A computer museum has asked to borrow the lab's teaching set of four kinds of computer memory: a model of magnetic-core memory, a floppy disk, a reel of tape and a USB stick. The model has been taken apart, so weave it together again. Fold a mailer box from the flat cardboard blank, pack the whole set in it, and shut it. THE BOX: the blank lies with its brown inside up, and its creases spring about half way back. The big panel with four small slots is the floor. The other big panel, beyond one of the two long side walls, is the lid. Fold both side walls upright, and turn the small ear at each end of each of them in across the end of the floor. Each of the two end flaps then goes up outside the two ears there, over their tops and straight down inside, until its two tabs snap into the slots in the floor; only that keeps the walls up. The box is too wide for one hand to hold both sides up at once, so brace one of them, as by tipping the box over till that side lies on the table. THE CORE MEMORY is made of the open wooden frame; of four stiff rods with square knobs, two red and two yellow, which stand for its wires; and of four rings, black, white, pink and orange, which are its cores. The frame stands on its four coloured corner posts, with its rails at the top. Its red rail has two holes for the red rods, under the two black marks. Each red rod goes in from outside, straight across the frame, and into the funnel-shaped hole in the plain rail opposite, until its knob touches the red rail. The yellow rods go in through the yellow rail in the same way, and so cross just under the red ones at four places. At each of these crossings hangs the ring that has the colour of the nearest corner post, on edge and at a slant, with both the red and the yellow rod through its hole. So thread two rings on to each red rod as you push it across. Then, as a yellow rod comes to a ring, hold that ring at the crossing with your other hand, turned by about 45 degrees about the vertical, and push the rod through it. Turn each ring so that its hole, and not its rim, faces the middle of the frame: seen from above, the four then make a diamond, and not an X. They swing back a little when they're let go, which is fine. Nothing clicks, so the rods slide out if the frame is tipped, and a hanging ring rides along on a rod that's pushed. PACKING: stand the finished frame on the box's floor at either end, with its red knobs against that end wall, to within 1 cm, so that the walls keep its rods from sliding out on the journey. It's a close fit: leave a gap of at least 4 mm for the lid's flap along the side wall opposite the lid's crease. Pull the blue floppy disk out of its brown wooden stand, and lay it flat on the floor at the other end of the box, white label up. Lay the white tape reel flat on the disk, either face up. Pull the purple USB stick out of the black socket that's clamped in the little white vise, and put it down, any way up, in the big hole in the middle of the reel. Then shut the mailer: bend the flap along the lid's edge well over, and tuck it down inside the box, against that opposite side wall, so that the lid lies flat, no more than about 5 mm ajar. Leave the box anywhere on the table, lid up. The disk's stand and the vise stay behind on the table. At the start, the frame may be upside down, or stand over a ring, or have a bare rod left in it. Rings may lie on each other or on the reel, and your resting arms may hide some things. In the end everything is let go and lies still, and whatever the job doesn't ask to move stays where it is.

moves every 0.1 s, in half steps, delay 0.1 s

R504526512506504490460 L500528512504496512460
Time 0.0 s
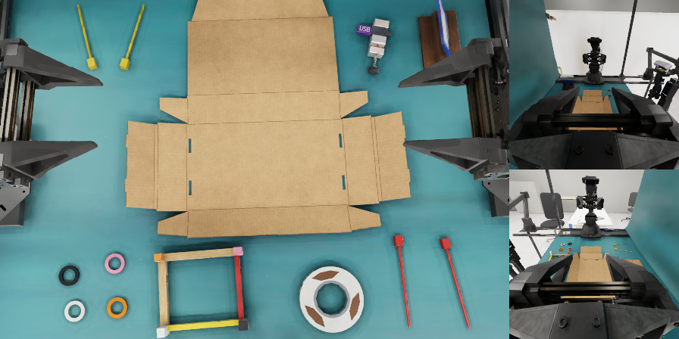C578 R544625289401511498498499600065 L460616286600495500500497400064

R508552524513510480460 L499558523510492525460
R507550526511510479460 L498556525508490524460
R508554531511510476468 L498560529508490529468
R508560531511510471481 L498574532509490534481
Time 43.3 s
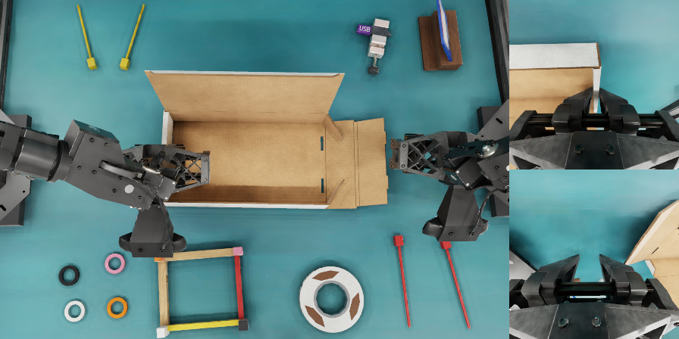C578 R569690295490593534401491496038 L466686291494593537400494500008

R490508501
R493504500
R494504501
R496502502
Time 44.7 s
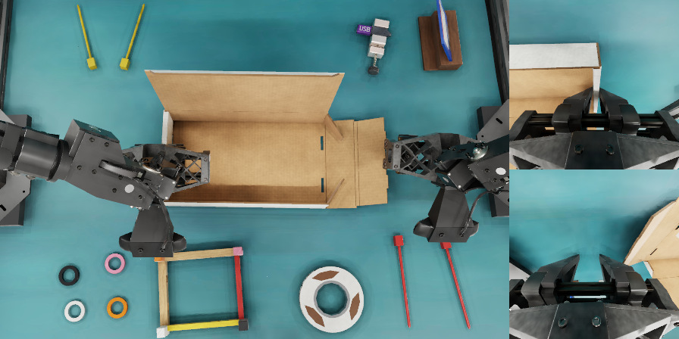C578 R567691294490593535401490498038 L466686291494593537400494500008

R496500481498502499500
R495500482
R481502488
R469502490
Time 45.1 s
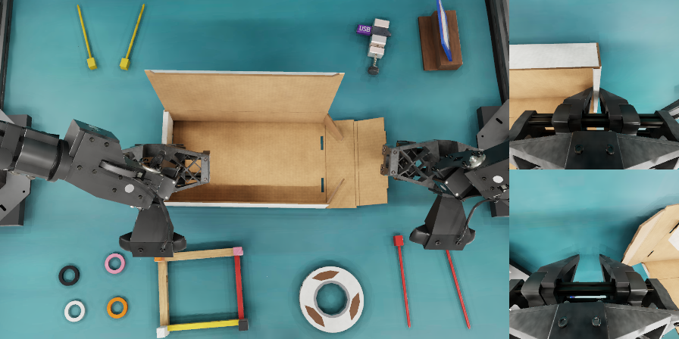C578 R566691292491593534400490500038 L466686291494593537400494500008

R462488493501500513500
R462472497500500526500
R459466498500498533500
R457466497499498535500
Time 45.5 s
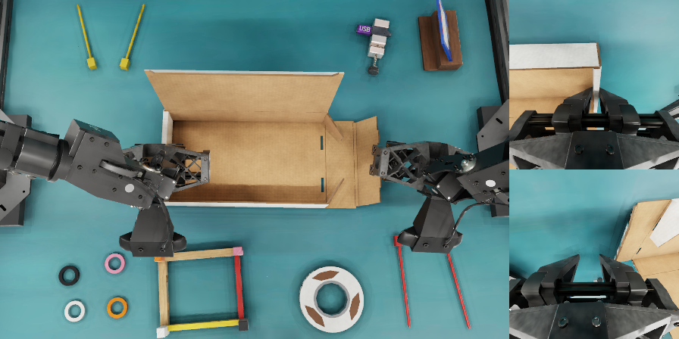C578 R559689291483592535402481502038 L466686291494593537400493500008

R459472498501496532500
R461474499501496529500
R461480499503494525500
R461482499502496523500
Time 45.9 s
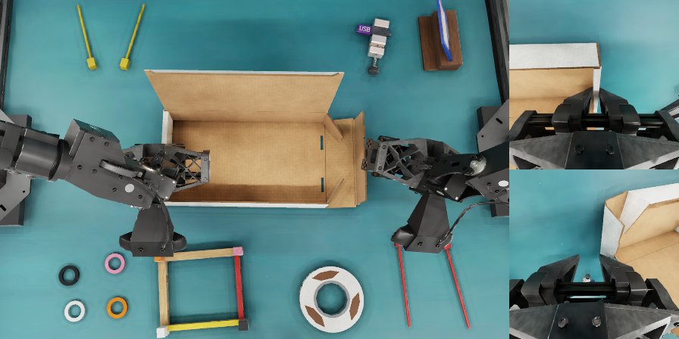C578 R551684291466587535407462503038 L466686291494593537400493500008

R467490493502496530500
R473498487501496536500
R482506484504492538500
R487510480506490539500
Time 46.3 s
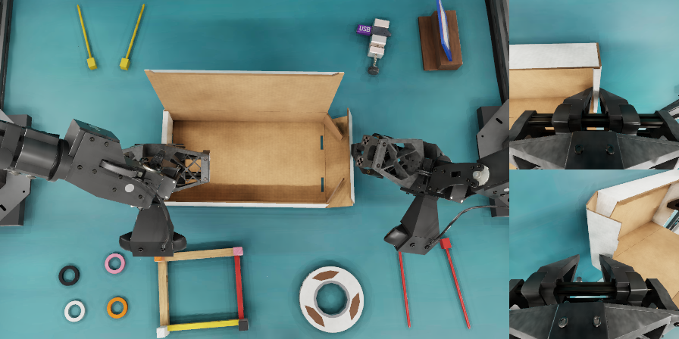C578 R544681291449578536418443506038 L466686291494593537400493500008

R478510486506490535500
R469510490508490529500
R460506496506492516500
R458502499506494506500
